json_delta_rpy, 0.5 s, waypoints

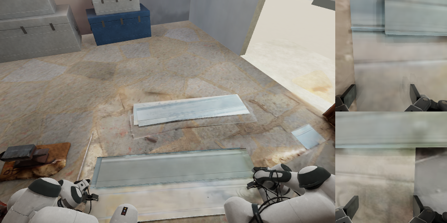R 297 -602 12, -1 21 -98, 1 -98 -22, 89. L 279 596 10, 0 -22 -98, 2 -98 22, 89. Camera -51 62 1292, 68 -4 -73, -6 -100 0

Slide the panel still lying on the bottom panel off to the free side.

{"right": {"position": {"x": 9.9, "y": -15.5, "z": 31.9}, "rotation": {"roll": 0.4, "pitch": -0.4, "yaw": -4.2}}, "left": {"position": {"x": 7.4, "y": 7.8, "z": 34.7}, "rotation": {"roll": -0.8, "pitch": 0.0, "yaw": 4.3}}}
